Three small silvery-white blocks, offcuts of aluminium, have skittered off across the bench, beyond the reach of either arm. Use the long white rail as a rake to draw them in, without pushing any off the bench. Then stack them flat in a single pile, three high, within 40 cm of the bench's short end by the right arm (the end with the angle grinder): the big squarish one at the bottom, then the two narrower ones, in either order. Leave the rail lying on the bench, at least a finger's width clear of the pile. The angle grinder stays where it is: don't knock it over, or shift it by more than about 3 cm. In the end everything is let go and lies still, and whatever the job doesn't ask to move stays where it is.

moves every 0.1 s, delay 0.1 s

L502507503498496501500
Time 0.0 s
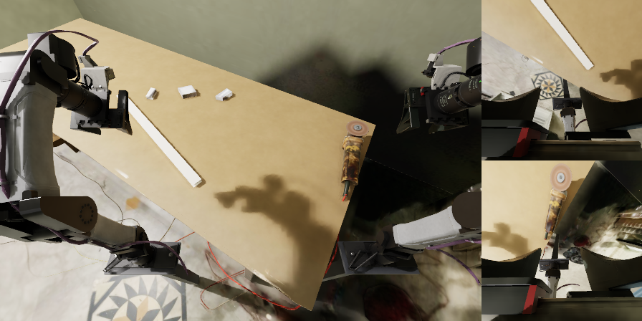C554 R620608351501588547600498500087 L407607351501587549600500498087

L505513507497492502500
L512524511494487501500
L516532514492482500500
L520540515490479498495
L521542515490476497495
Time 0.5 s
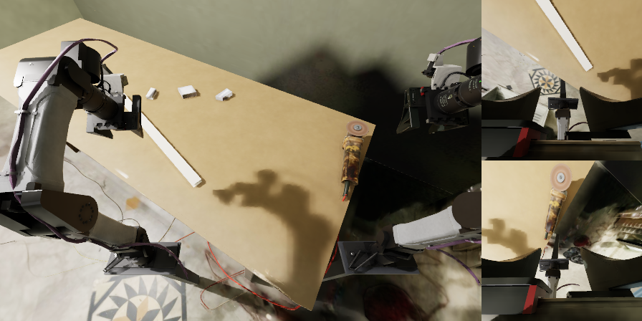C554 R620608351501588547600498500087 L413617354496591540600500508085

L522544515490475497500
L522545515491475497500
L523549515491476496500
L523551514491476496500
L522553513491477496500
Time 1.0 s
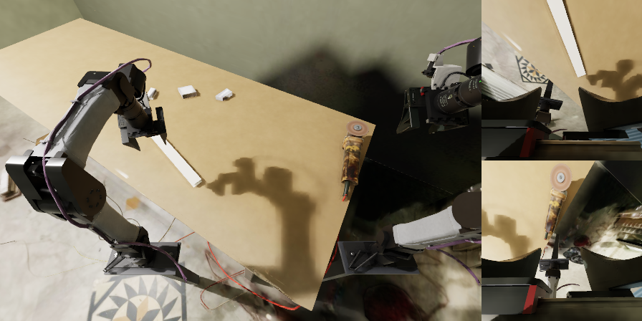C554 R620608351501588547600498500087 L422635360493596526595499531083

L522554512491477496500
L521554511491478496500
L522554510491479496500
L521549508493481496500
L520544506494483495500
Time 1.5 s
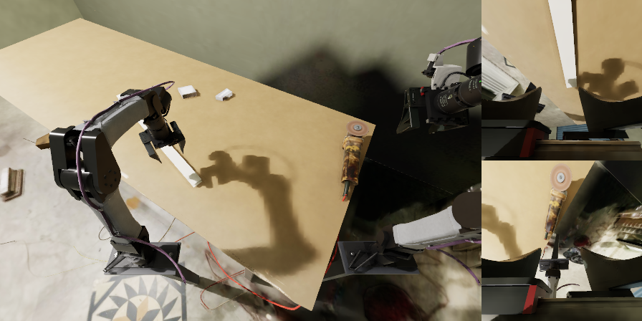C554 R620608351501588547600498500087 L430658364492599511585501553083

L516532505495487496500
L513524504496490496500
L510514503498493497500
L507507501499496498500
L506503501
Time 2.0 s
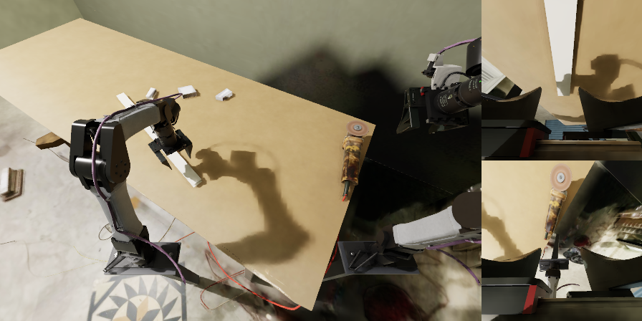C554 R620608351501588547600498500087 L434669366494600504576502565083

L505503501
L505503501
L505503501
L504502501
L502501501
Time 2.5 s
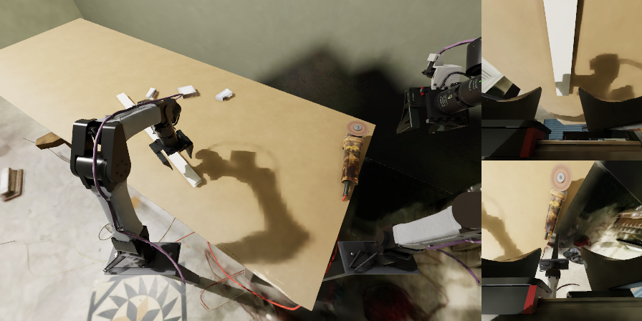C554 R620608351501588547600498500087 L435670366495600503576502565083

hold
hold
hold
hold
L501514502500499500485
L501529503500498500485
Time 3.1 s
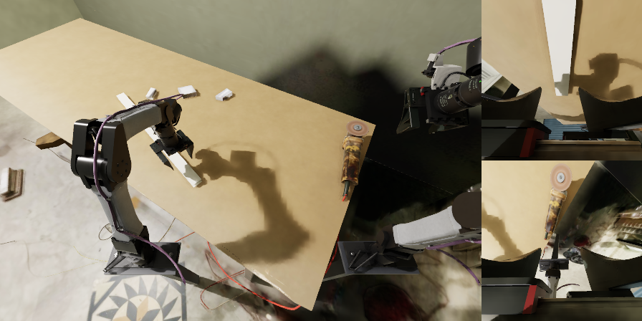C554 R620608351501588547600498500087 L436670366495600504576501566079

L500534498498498500492
L499531492496499501500
L499518494
L500510497
L499505497
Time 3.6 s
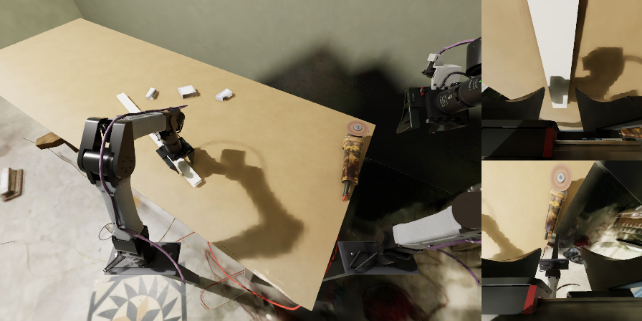C554 R620608351501588547600498500087 L436681367495600504574501567068

L499503497
L499503497
L499502497
L499502497500500500469
L499502497500500500469
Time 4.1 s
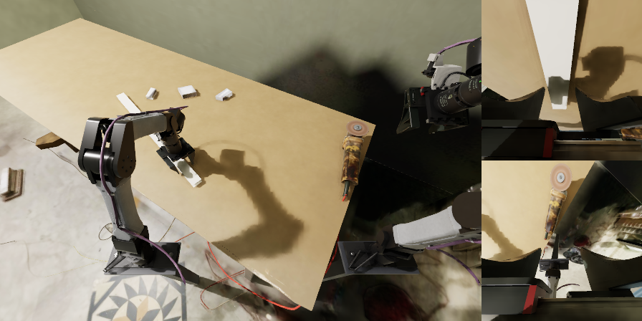C554 R620608351501588547600498500087 L436681367495600504574501567061

L499501498499500500483
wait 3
L490500509501501501506
L480501519502502503500
L464500536504504504500
L449500550506506506500
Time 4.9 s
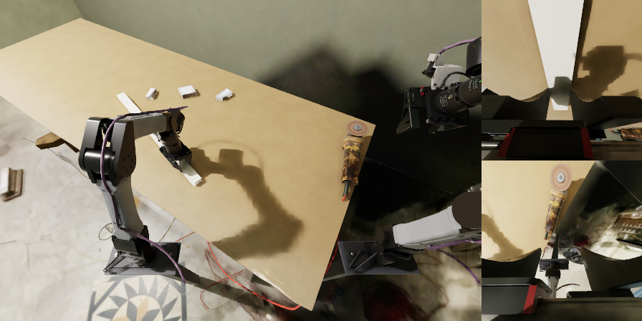C554 R620608351501588547600498500087 L434682370496600504575500566041

L438500555508508508500
L434499555508510510500
L432498553508512510500
L430497552508514510500
L428496547508516510500
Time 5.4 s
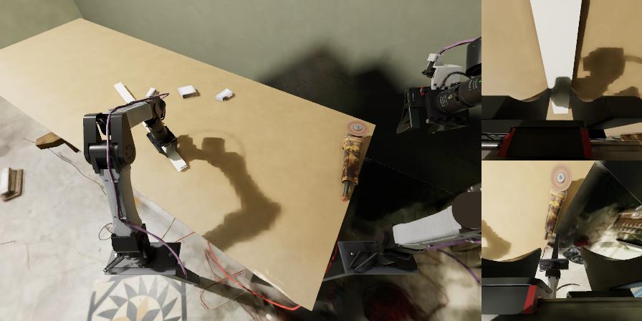C554 R620608351501588547600498500087 L412682391493599514579497561041

L427496545508517510500
L425497540508519510500
L424497537508521509500
L430497527507522508500
L437496520507523507500
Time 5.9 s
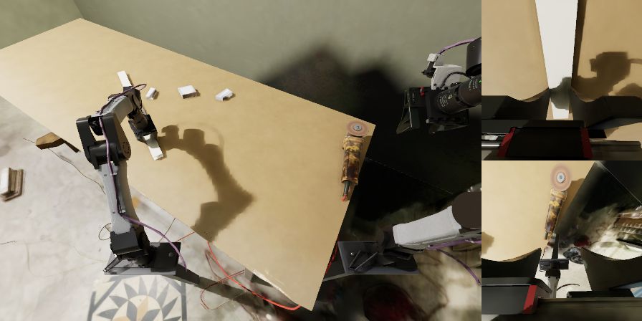C554 R620608351501588547600498500087 L388682405489596525588497548041

L452492514505521506500
L462490513505518504500
L478491510504514503500
L488491509504510502500
L494492508503507502500
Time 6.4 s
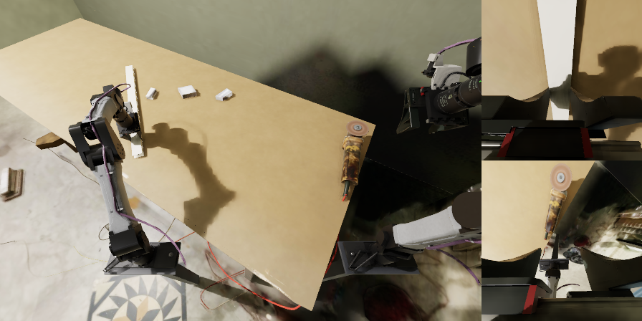C554 R620608351501588547600498500087 L372682408490595530594500533041

L496491508503505501500
L495491507503504501500
L496491507504504501500
L496492506503503501500
L496493505503502501500
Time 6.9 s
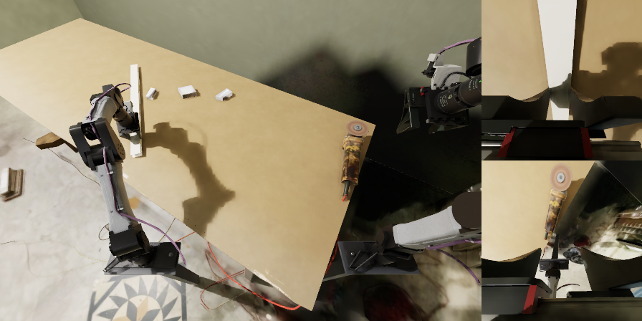C554 R620608351501588547600498500087 L371681409491595531596500528041

L496494504
L497497501
L498497501
L499497500
L500497500
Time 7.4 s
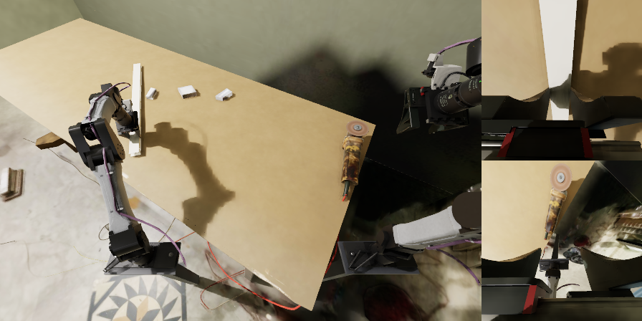C554 R620608351501588547600498500087 L371680410491594533596500526041

L500498500
L500498499
L500498499
L500498499
L501498498
L501498498
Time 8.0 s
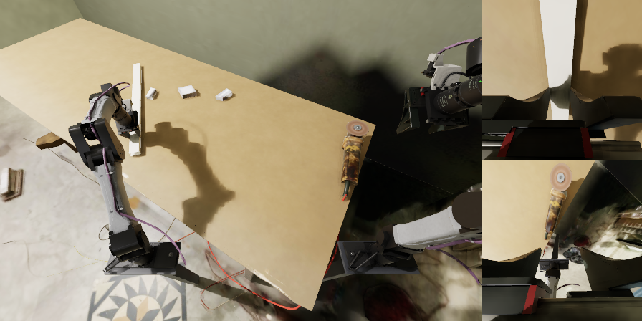C554 R620608351501588547600498500087 L370680411491594534596500526041

L500498498
L501498498
L501498498
L500497498
L500496500
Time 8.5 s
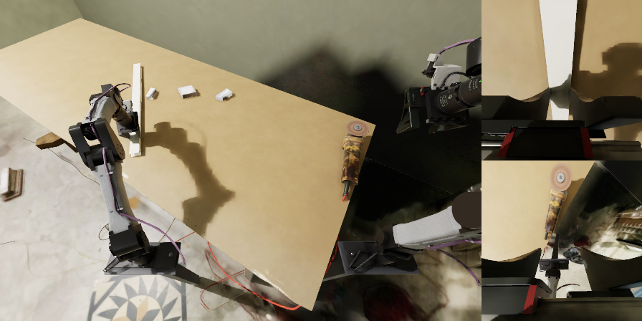C554 R620608351501588547600498500087 L371681410491594533596500527041

L500495500
L500495500
L492495495500504499500
L484495491500509498500
L472496485500515498500
L465497481500521498500
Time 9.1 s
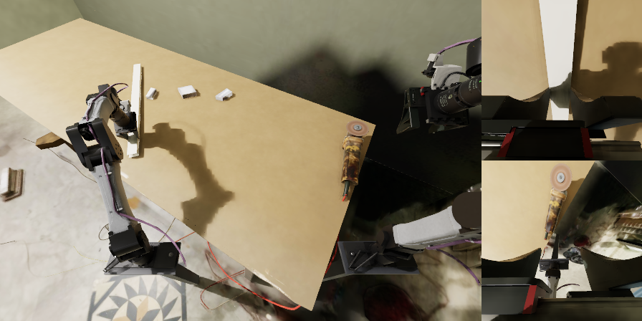C554 R620608351501588547600498500087 L368680408493595532597499524041

L471497486501521499500
L473497488502524500500
L474498489503527500500
L481499493503525499500
L479501492503527499500
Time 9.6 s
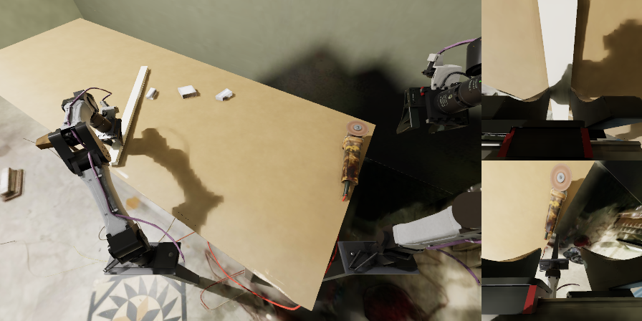C554 R620608351501588547600498500087 L353678396502596529600497502041

L474504489503528499500
L481511494503524499500
L481521491502525499500
L483525485500527498500
L483525481499531498500
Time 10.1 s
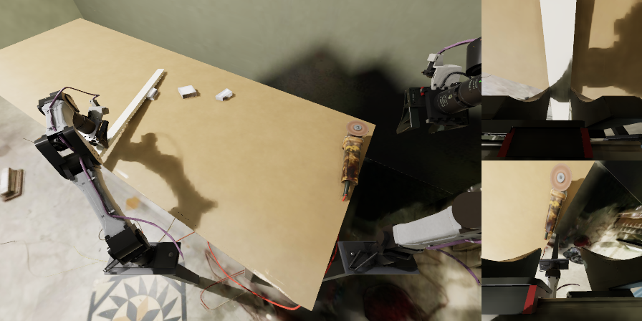C554 R620608351501588547600498500087 L344673389508595530598499478041

L481524481500533498500
L485525484501532499500
L490525488502532500500
L504527492500531499500
L513524496500530499500
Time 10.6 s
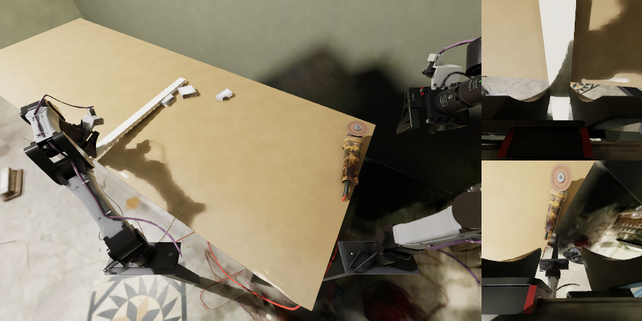C554 R620608351501588547600498500087 L337676379517596524586498449041

L523515511501523499500
L531505526502515500500
L538500537503509501500
L542500540502506501500
L542500537501503500500
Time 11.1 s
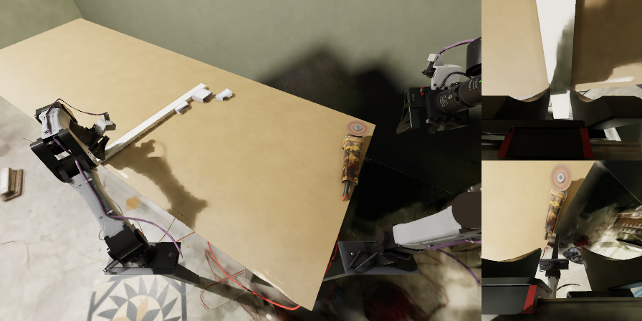C554 R620608351501588547600498500087 L347680385520596520577497436041

L539500533
L527500526
L529505523
L533508523499502499500
L540509526499503499500
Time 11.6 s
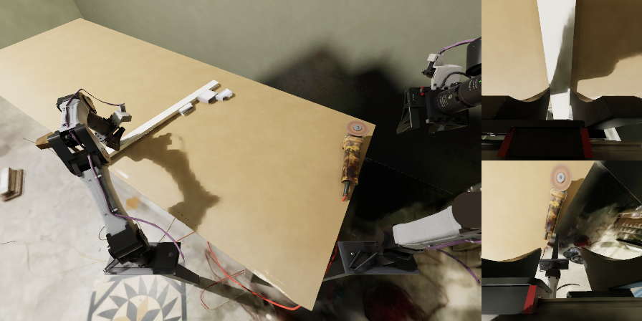C554 R620608351501588547600498500087 L358677394519596521576499435041

L534510524499504499500
L538516519498506498490
L541521517498509498490
L547524516496511498490
L539522511496509498490
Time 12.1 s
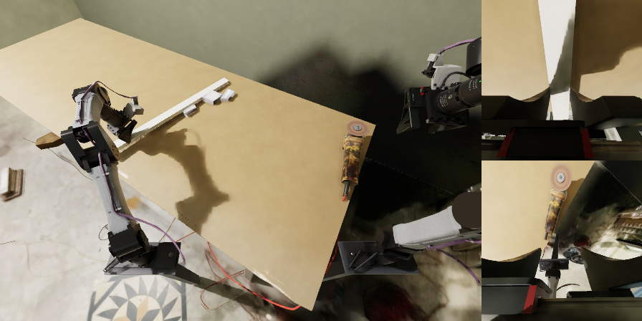C554 R620608351501588547600498500087 L369674401518596522573502432041

L541520509496511499490
L542520506496513499490
L541519505495513499490
L547515504496517501490
L550512504497519503490
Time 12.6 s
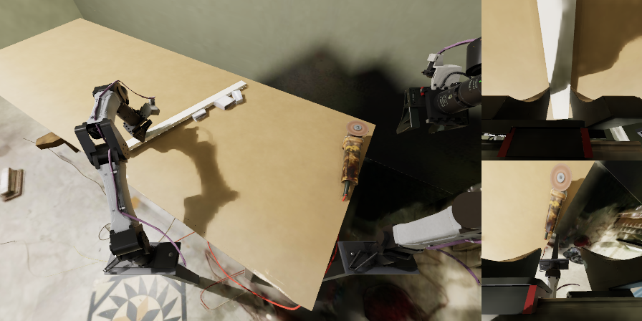C554 R620608351501588547600498500087 L384677405520596517566500425041

L539512501496517502490
L538507499497519504490
L536505498498520505490
L538505494498522505490
L540505493498525506490
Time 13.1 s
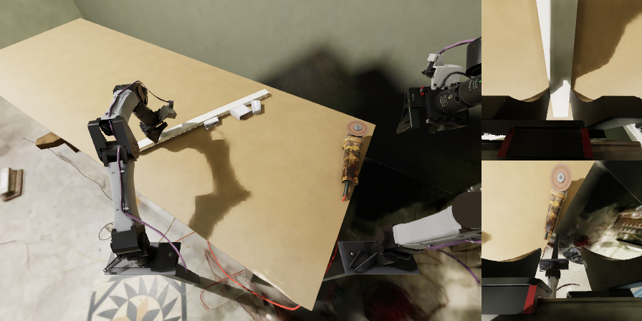C554 R620608351501588547600498500087 L399678404521597510553497415041

L538506490498527506490
L533506489499527507490
L527505486499527507490
L522504484499526507490
L518505482499526507490
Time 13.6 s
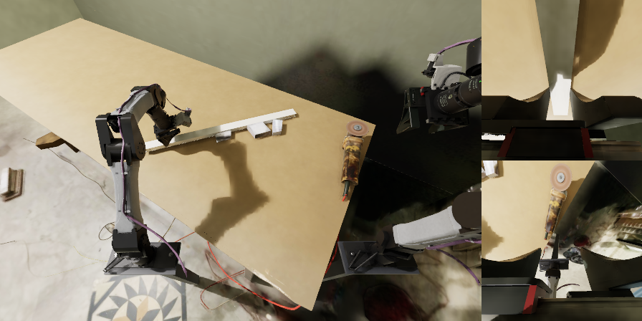C554 R620608351501588547600498500087 L414678398516599502527498404041

L515506480500526507490
L510507476499526507490
L507506474499526508490
L501506473499526508490
L498507472499526508490
